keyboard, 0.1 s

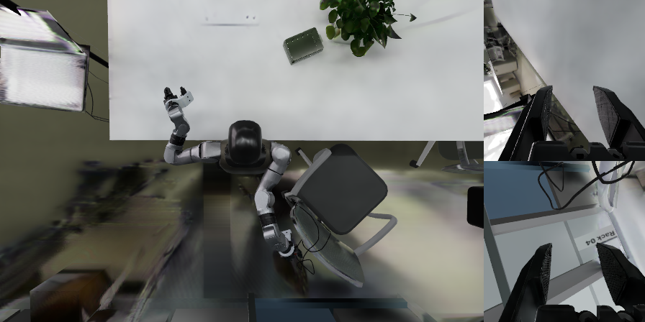R 229 1108 -448, 52 58 -62, 85 -35 38, 44. L -315 1177 263, -34 65 68, 25 76 -60, 41. Camera 1333, 0 100 -3, 100 0 0

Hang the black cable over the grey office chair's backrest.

R> a1 r12 w3 q2
